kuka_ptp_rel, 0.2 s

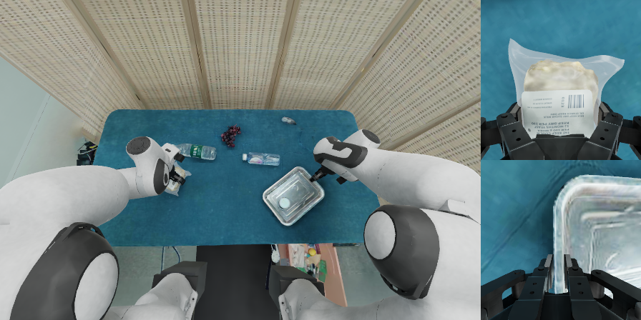R joints -8 25 -5 -126 19 137 68, 488 -336 41, -17 22 -96, -61 74 28, 12. L joints 6 12 2 -146 -4 157 -6, 447 310 65, -1 -2 -100, -46 -89 2, 69. Camera 216 20 891, 38 0 -93, 4 -100 2

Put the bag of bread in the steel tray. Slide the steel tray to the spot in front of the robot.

R: PTP_REL {A1 2.89, A2 -3.29, A3 2.04, A4 -6.14, A5 5.16, A6 4.77, A7 7.70}
R: GRIP(0.1)
L: PTP_REL {A1 -1.82, A2 -0.57, A3 -1.01, A4 -0.90, A5 -0.02, A6 0.47, A7 -4.10}
L: GRIP(69.0)
